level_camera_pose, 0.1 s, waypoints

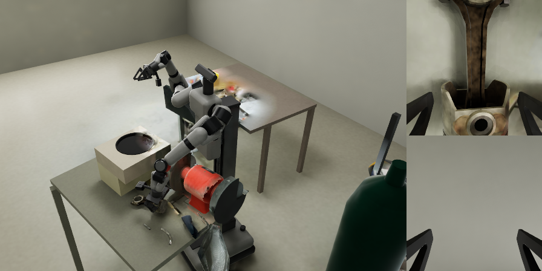R -369 866 1831, -77 37 -52, 40 -35 -85, 89. L -227 1270 1263, -9 97 21, 42 -15 90, 89. Base. Camera 1316, 0 56 83, 100 0 0
R408717708423537448540465415089 L443818566491597521542485590089 B500500500

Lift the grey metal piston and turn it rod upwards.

R408717708423536448540465416089 L443820566491597521542484589089
